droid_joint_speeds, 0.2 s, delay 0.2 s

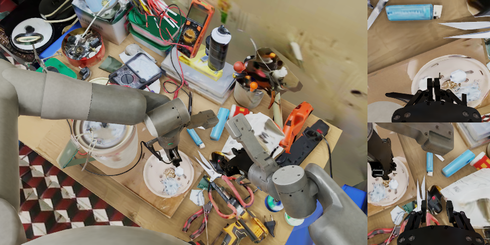R joints 58 31 -84 -97 61 44 0, 415 59 140, 26 58 -77, 91 -42 0, 33. L joints -69 48 102 -96 -123 54 45, 357 206 49, 0 0 -100, -45 -89 0, 3. Camera 126 11 937, 35 23 -91, 55 -84 0

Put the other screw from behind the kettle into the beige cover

[0.00, 0.00, 0.00, 0.00, 0.00, 0.00, 0.00, 0.53, 0.00, 0.00, 0.04, 0.00, 0.10, -0.03, -0.08, 0.99]
